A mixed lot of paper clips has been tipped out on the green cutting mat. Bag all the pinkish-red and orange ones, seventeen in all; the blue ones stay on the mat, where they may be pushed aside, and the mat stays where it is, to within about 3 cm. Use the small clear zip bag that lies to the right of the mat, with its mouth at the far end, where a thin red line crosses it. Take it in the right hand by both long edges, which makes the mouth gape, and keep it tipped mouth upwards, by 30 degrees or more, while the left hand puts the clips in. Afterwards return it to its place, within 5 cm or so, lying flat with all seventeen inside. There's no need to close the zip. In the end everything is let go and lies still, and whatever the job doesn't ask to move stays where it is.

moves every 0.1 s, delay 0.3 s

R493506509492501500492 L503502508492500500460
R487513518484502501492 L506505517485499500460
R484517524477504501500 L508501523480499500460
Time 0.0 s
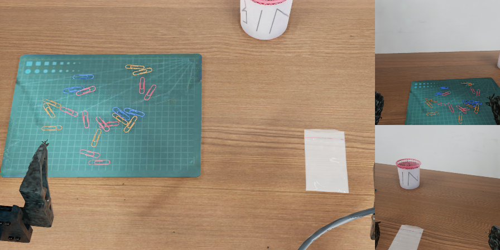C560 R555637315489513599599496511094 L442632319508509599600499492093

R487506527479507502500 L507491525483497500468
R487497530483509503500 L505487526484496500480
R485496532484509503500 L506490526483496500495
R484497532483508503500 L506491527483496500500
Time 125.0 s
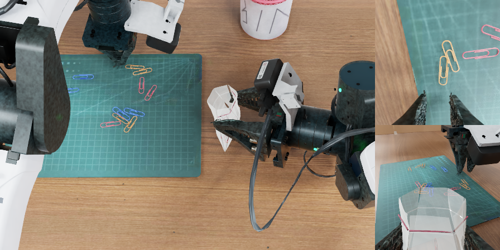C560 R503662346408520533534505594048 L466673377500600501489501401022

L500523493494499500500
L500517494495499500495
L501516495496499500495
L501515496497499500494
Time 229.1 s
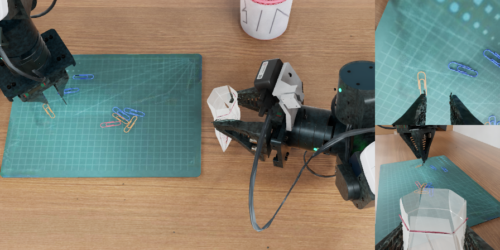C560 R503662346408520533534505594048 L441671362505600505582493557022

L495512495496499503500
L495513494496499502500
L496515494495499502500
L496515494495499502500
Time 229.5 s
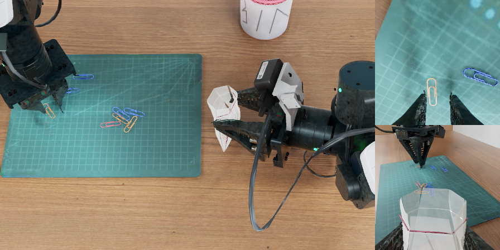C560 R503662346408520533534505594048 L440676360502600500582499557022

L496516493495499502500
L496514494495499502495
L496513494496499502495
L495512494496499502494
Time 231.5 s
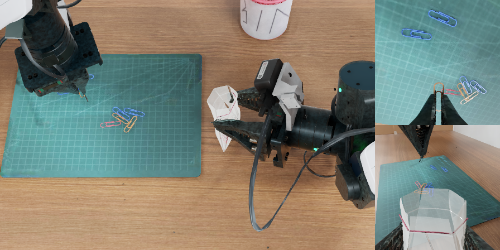C560 R503662346408520533534505594048 L455663359510599507593489536007

L531469498506516493500
L534465500508517492500
L537462499508519492500
L532465499508516493500
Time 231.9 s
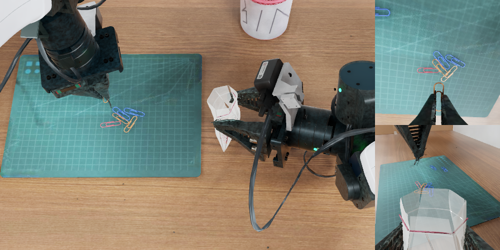C560 R503662346408520533534505594048 L465660355516599503596484521007

L535464498508518492500
L536464496508518491500
L531467498507516492500
L536469497507517491500
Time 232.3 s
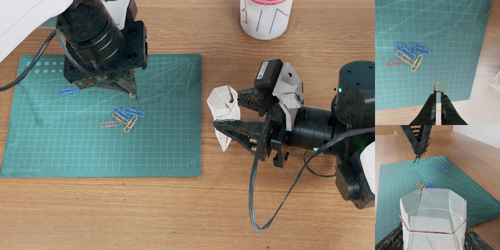C560 R503662346408520533534505594048 L475655353523597502597477505007

L539470496507519491500
L533475496506516492500
L534483495505517492500
L530491495504516493500
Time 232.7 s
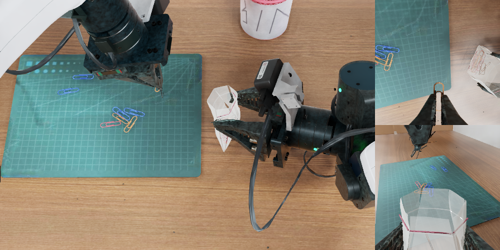C560 R503662346408520533534505594048 L485649351529596501595471489007

L531494495503516493500
L523497496502512495500
L517502498500508497500
L514504500499505499500
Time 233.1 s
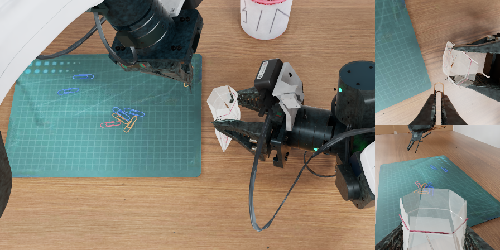C560 R503662346408520533534505594048 L494644349536593500590466474007

L514506500498504499500
L513506499498503500500
L511504499
L510502499499501500500
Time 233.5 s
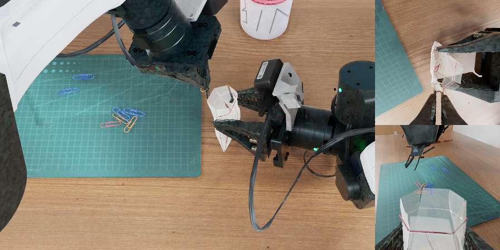C560 R503662346408520533534505594048 L499646348537593497588464468007

L509502500498501500500
L509504501
L507503501
L506501500
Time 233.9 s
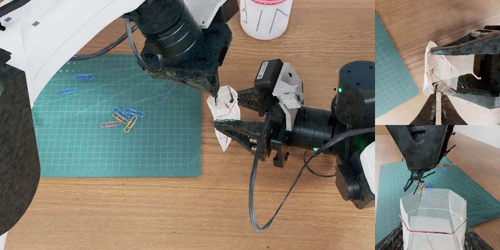C560 R503662346408520533534505594048 L502648347536593494587464466007

L505498501
L504498501
L504498501
L503498501
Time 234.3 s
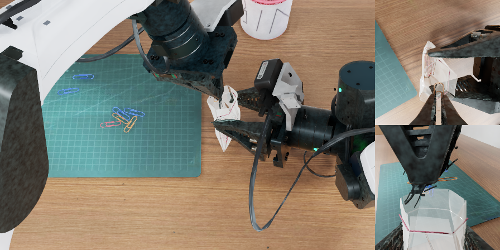C560 R503662346408520533534505594048 L503650347535593493587464467007

L503498501
L503498501
L503498501
L504498501
L503498501
L503498502
L503498502
L503498502
L502499501
L502499501
L502499501
L502499501
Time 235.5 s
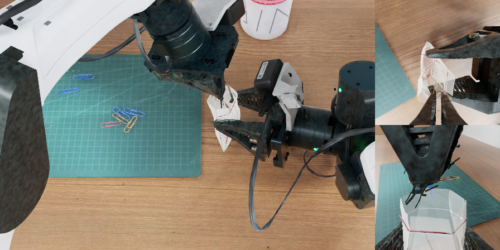C560 R503662346408520533534505594048 L503650347536593493587464466007

L502499501
L502499501
L502499501
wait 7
L500508500499501501500
L501515500498501501500
L500515500
L500511499498501501500
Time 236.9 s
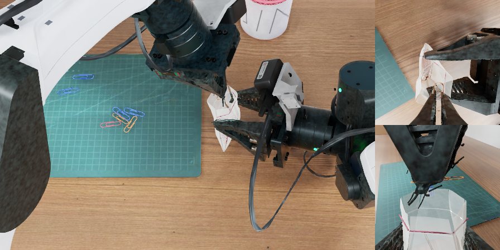C560 R503662346408520533534505594048 L504649347536593493587464466007

L499507498498501500514
L499506498499501500507
L499505499
L498502499
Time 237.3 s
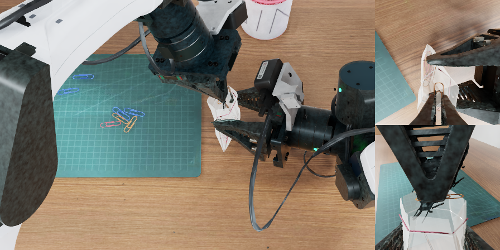C560 R503662346408520533534505594048 L504653347535593491587464467009

L494489499502508503500
L489476500504515505500
L479473505508521506508
L468479509512524507508
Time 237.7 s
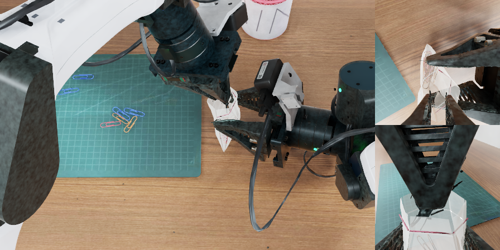C560 R503662346408520533534505594048 L504653347535593490587463467014

L458495508511525508505
L448505509510523509500
L454505508509519507500
L453509501507519508500
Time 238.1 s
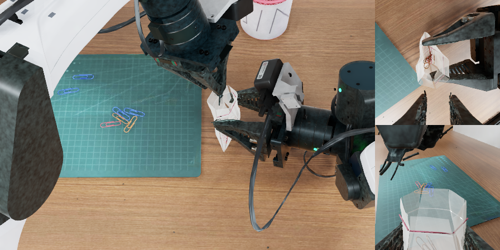C560 R503662346408520533534505594048 L502645345530594487582467453021

L452510498507520508500
L455506499508518507500
L453502500510519506500
L452501499510520506500
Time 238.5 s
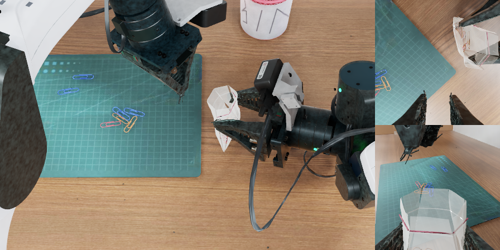C560 R503662346408520533534505594048 L490649348523597488573475436022

L456500498509519506500
L455506499509520508500
L456509499509522508500
L464506497507518507500
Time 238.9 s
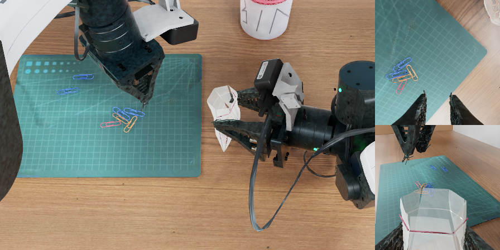C560 R503662346408520533534505594048 L477655349516598489560482422022

L472508498507518507500
L480510500508518507500
L483511499507517507500
L485509497505515507500
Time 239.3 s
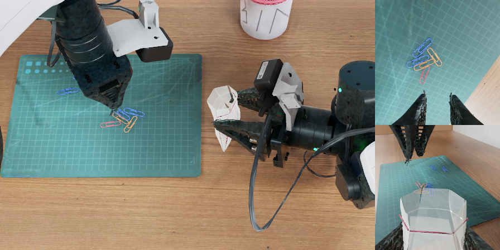C560 R503662346408520533534505594048 L467660350510599493546489412022

L487507497504512506500
L489506497504510506500
L490506497503509505500
L491506496502508505500
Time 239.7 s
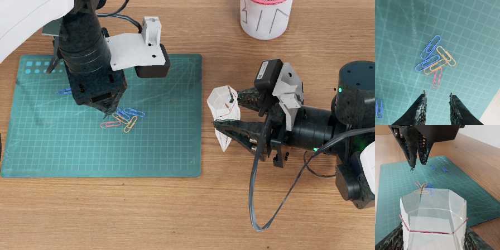C560 R503662346408520533534505594048 L464666351506600498533496406022

L491506496502507504500
L492508495501507504500
L492508494501506504500
L493506494500505504500
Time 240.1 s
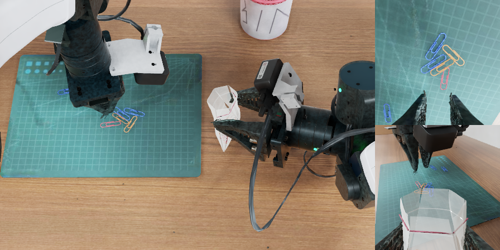C560 R503662346408520533534505594048 L463668352504600502526501403022

L493504492499503504500
L494503493499502503500
L494503493499502503500
L494503493499502503500
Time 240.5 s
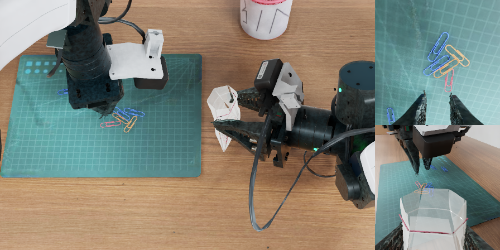C560 R503662346408520533534505594048 L463670353503600503522503402022

L495503492499502503500
L495503492499502503500
L495503493499502503500
L494503492499502503500
L494503493499501503500
L494503493499501502500
L494503493
L495503493
L495503492499501502500
L494503492499501502500
L494503493499501502500
L495502493
L495502493
L495502493
L495502493
L495502493
L495500495
L496497498
L497496501
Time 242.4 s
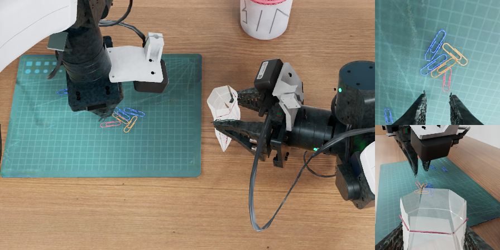C560 R503662346408520533534505594048 L462671352502600502521502402022

L498495502
L499495502
L499495501
L498499502501505501500
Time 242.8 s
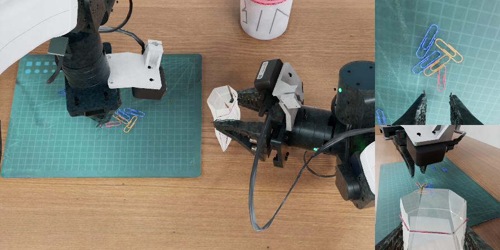C560 R503662346408520533534505594048 L462672351500600501520501402022

L497504503501510502500
L497509502499509502500
L498513498497505502500
L498517496495502502500
L498521495494501502500
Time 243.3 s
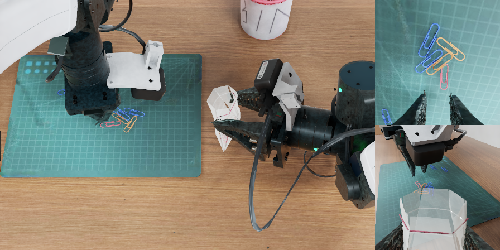C560 R503662346408520533534505594048 L461672351499600503515503401022

L498525493493501501500
L498527492492500501500
L499527492492500501500
L499527491492500501500
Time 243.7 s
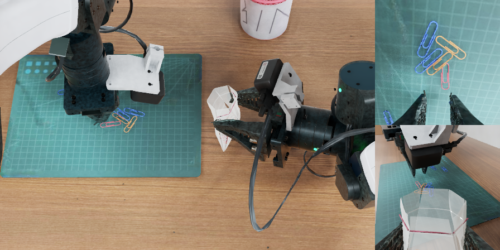C560 R503662346408520533534505594048 L461673351498600502511502401022

L499521493494500501495
L499515495495500501495
L499512496496500500494
L500511497497500500494
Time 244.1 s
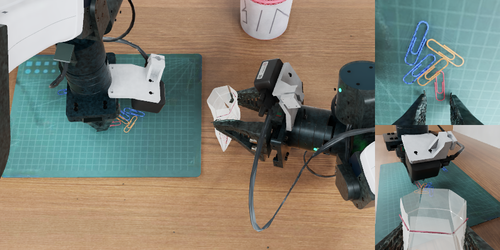C560 R503662346408520533534505594048 L460677350497600498511498401021

L500508498498500500494
L500505499498499500495
L501483504504499499495
L502462510511499498495
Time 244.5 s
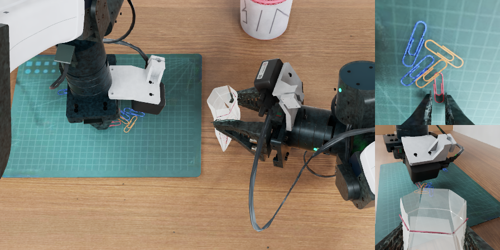C560 R503662346408520533534505594048 L460678350497600498511498401013

L502456511512499497495
L502459510512499497500
L501479505506499498500
L501493501
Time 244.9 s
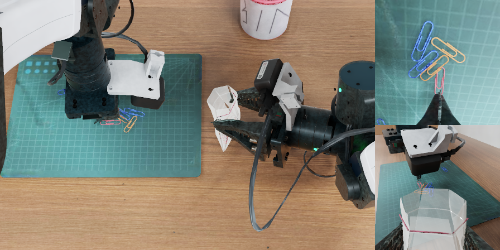C560 R503662346408520533534505594048 L461672352498600503511503401000

L500499500500500500507
hold
L499504499497502500522
L498508498495503500522
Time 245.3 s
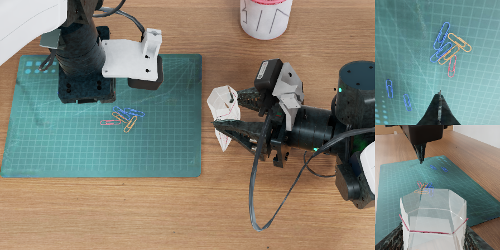C560 R503662346408520533534505594048 L461665353500599511511511401000

L498511498494505500512
L499511501495504500500
L501513503495504500500
L501513504495504500500
L501514505494504500500
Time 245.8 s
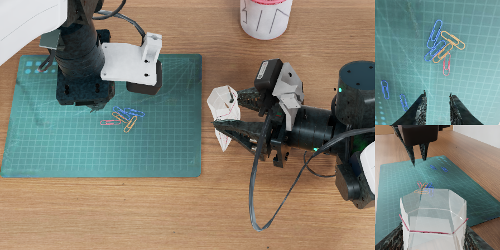C560 R503662346408520533534505594048 L461665352500600509508509401022

L501515505493505500500
L501512505495503499500
L501509505497502499500
L501506504
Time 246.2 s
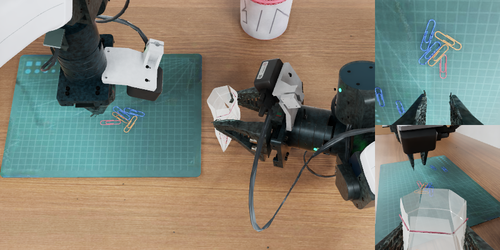C560 R503662346408520533534505594048 L461667352499600505503505400022

L501506504
L501506504
L500506504
L501506504
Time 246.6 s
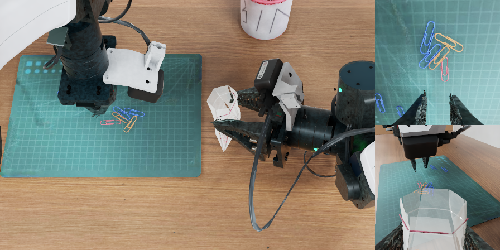C560 R503662346408520533534505594048 L461669352498600503500503400022

L501506504
L500506504
L501506503
L501506503
L500506503
L500506503
L500506503
L501506503
L501506503
L500506503
L500505503
L500505503
L500505502
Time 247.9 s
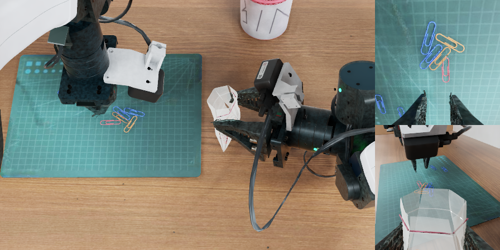C560 R503662346408520533534505594048 L461669352498600503499503400022

L500505502
L500505502
L500505502
L500505502
L500505502
L500513500497498500500
L499520497496498501500
L499521494495498501500
L499520494495498501500
L499519493495498501500
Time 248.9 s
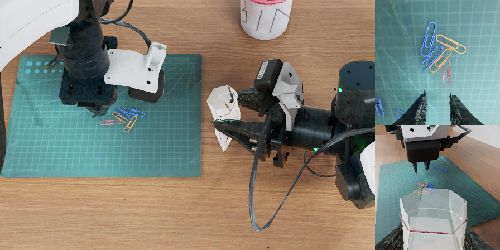C560 R503662346408520533534505594048 L461671353498600501499501400022

L499520493495498501500
L499519492495498502500
L498519492494498502500
L498520491494498502500
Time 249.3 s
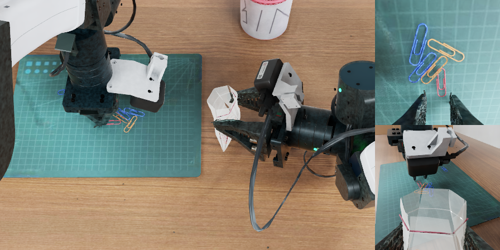C560 R503662346408520533534505594048 L460675351497600497499497400022

L498523490493499502500
L498527488492499502500
L497532486491499502500
L497530486492499502495
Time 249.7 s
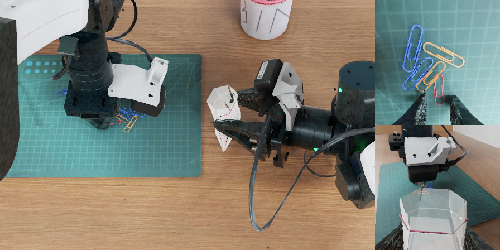C560 R503662346408520533534505594048 L460678351496600494499494400022

L497529487492498502495
L497528486492498502494
L498527485492499502494
L498524486493499502494
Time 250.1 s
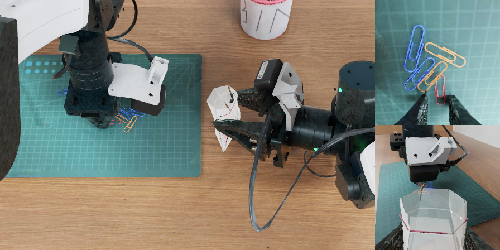C560 R503662346408520533534505594048 L460678351496600494499494400019

L498521488494499502495
L499501496501499501495
L501480504507499499495
L501473506509499499495
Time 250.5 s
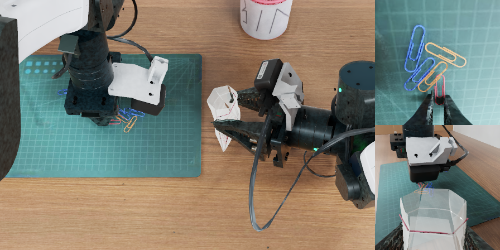C560 R503662346408520533534505594048 L460678351496600493500493400010

L501467505510499499495
L501472503508498499495
L500482500505498500507
L499491498503499500500
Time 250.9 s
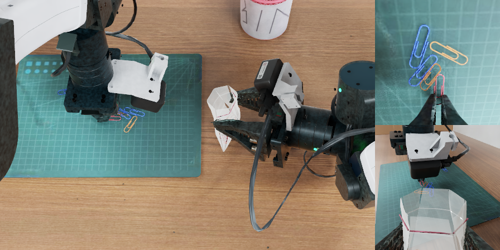C560 R503662346408520533534505594048 L461675352497600497499497400007

L499493498
L499493497
L499493498
L499493498
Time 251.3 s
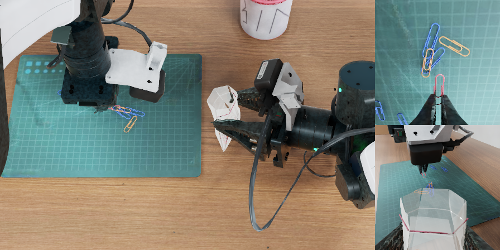C560 R503662346408520533534505594048 L461671353498600501499501400007

L499492498
L499492498
L499493498
L500493498
L500492498
L499492498
L499493498
L499493498
L500492498
L499493497
L499493498
L499492498
L499492498
L499492498
L499492498
L500492498
L500492498
L500493498
L500493498
L500494499
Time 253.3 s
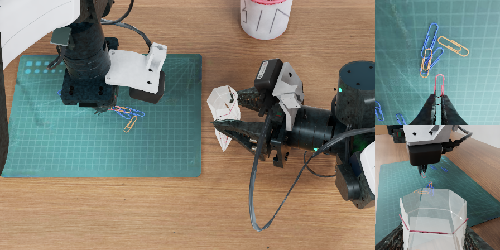C560 R503662346408520533534505594048 L461671353498600501499501400007

L500493499
L500493499
L508486497500491498500
L516478496498484495500
L523471497498478493500
L529467503500475491500
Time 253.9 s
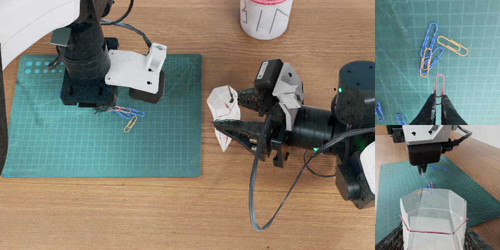C560 R503662346408520533534505594048 L461671353498600501500501400007

L533467501500474490500
L534467500499474489500
L534466499499473489500
L534464500499473489500
